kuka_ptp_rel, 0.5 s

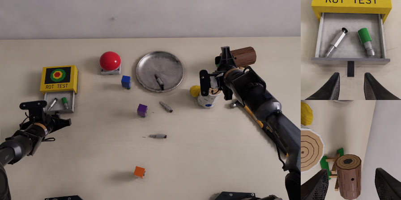R joints 7 91 -64 -23 28 -67, 426 -232 202, 68 0 -73, 72 14 68, 55. L joints 13 93 -25 35 -12 -27, 321 354 63, 64 4 -76, 6 -100 0, 29. Camera 1 1 876, 43 0 -90, -2 -100 0

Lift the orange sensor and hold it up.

R: PTP_REL {A1 7.08, A2 -4.81, A3 9.62, A4 1.11, A5 -11.98, A6 10.36}
R: GRIP(54.4)
L: GRIP(29.7)
